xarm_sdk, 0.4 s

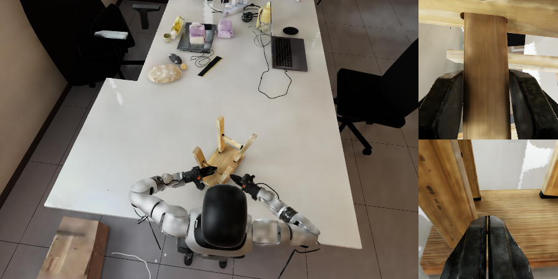R 256 -49 96, 54 82 -19, 84 -55 3, 0. L 266 29 130, 34 -93 11, 14 -6 -99, 26. Camera -146 40 1057, 52 3 -86, 9 -100 3
right.set_servo_cartesian([256.2, -49.4, 95.6, 171.6, -78.8, 65.0])
right.set_gripper_position(0)
left.set_servo_cartesian([265.7, 29.2, 129.8, -83.7, 6.1, -159.3])
left.set_gripper_position(283)

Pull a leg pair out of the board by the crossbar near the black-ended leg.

right.set_servo_cartesian([297.8, -39.5, 58.2, 181.0, -68.1, 58.3])
left.set_servo_cartesian([263.6, 28.1, 127.8, -83.9, 5.7, -158.7])
left.set_gripper_position(0)
